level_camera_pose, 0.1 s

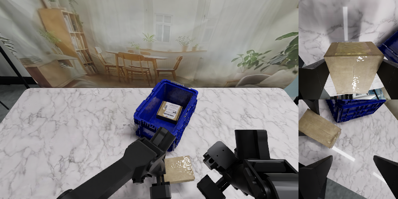R 212 500 193, 0 87 50, 78 -31 54, 86. L 55 624 225, 33 93 15, -8 -14 99, 70. Camera 707, 0 73 69, 100 0 0
R553625298500587550578469554086 L514656306533593515492486599070

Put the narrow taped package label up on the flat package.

R550624299497587549576471557086 L512654308539589522496477597059
